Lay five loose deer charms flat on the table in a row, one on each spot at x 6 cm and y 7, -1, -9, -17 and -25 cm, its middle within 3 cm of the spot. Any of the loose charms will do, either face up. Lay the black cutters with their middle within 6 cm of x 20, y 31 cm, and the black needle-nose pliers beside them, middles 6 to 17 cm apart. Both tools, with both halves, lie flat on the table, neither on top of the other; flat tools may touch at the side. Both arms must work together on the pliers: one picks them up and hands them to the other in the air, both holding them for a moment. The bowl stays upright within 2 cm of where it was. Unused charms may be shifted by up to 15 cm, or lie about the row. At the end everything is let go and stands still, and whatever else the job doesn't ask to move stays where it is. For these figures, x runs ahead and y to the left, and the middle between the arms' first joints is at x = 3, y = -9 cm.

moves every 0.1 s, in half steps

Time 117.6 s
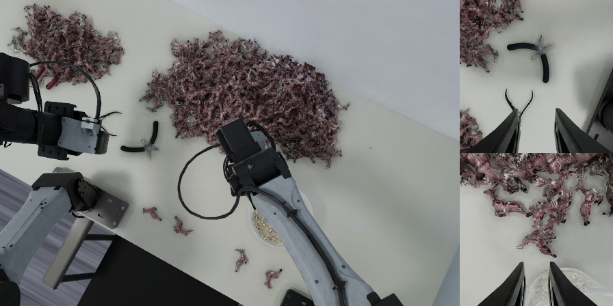C581 R515677263506600505599493514024 L430657284536593508485514402036

R548482545511480513500
R537482539511482513500
R539486538513484510500
R531490535513484510500
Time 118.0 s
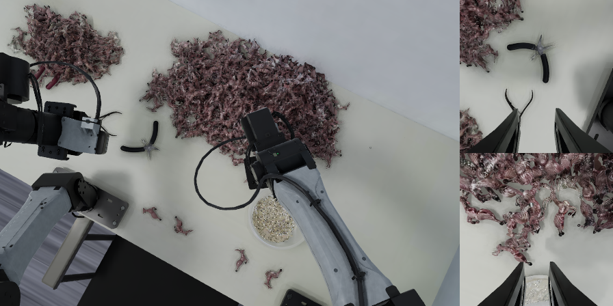C581 R523677266504600504598496519024 L430657284536593508485514402036

R530494533513486510500
R528494534513488510500
R521494531512490508500
R511498528512490508500
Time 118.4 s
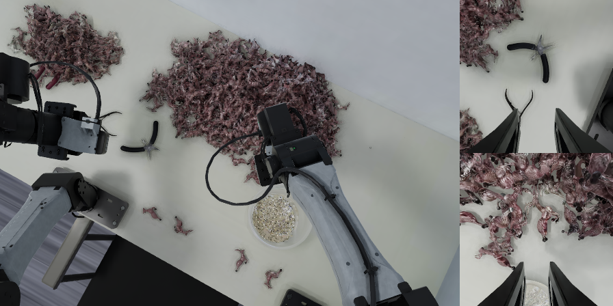C581 R527678268502600504598497522024 L430657284536593508485514402036

R505502524511492506500
R505508524509494507500
R507512523509494507500
R509516522509496507500
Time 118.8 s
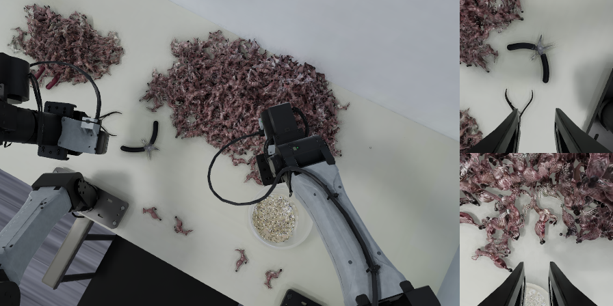C581 R528679269501600505597498523024 L430657284536593508485514402036

R506516519509496505500
R504512520509496505500
R502508521509496505500
R501506519507496506500
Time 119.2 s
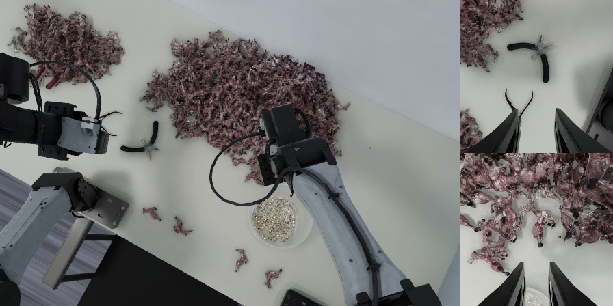C581 R529680269500600506597498524024 L430657284536593508485514402036

R502506516506496504500
R502506516506498504500
R501506514505498502500
R499506509
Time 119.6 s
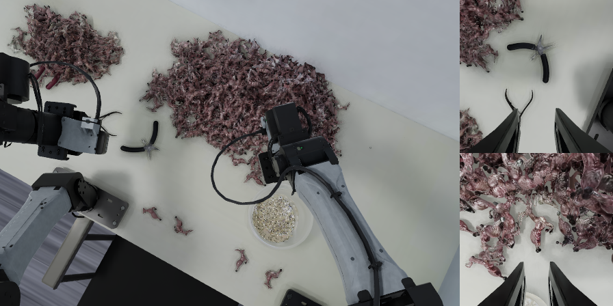C581 R529680271499600508597499525024 L430657284536593508485514402036

R500504504
hold
hold
hold
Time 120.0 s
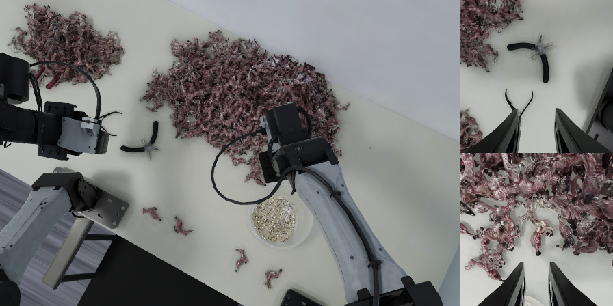C581 R529681271499600508597499525024 L430657284536593508485514402036

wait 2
R502504499
R503510501498498501500
R503514501
R503518501
R501512502
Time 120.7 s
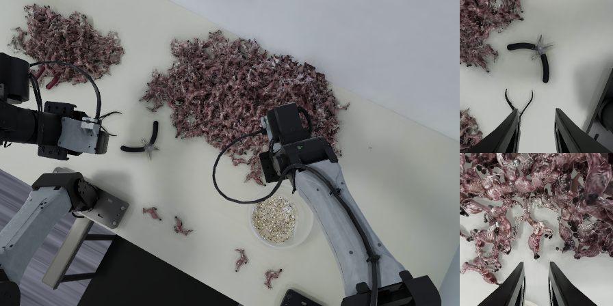C581 R530683271499600507597500526024 L430657284536593508485514402036

R501506502
hold
hold
hold
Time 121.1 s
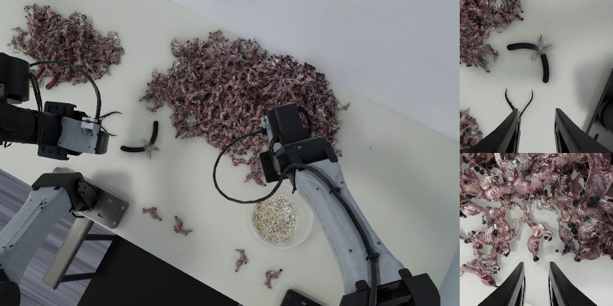C581 R530683271498600508597500526024 L430657284536593508485514402036

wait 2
R498504501500498500500
R497508503
R497512503
R499516503
R498512501
